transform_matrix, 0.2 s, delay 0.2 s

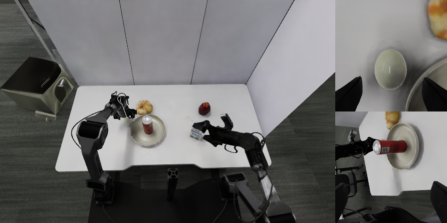R 182 -151 291, 48 67 -57, -19 -55 -81, 92. L 388 236 76, 18 2 -98, 7 -100 -1, 66. Camera -200 16 1060, 54 -2 -84, -2 -100 2
right matrix: 0.855 -0.188 0.483 0.182 -0.498 -0.554 0.667 -0.151 0.142 -0.811 -0.568 0.291; gripper: 0.092
left matrix: 0.981 0.066 0.180 0.388 0.063 -0.998 0.019 0.236 0.181 -0.007 -0.983 0.076; gripper: 0.066

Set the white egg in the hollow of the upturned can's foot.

right matrix: 0.856 -0.187 0.483 0.182 -0.498 -0.554 0.668 -0.151 0.143 -0.811 -0.567 0.291
left matrix: 0.982 0.071 0.177 0.394 0.069 -0.997 0.020 0.238 0.178 -0.008 -0.984 0.045; gripper: 0.062
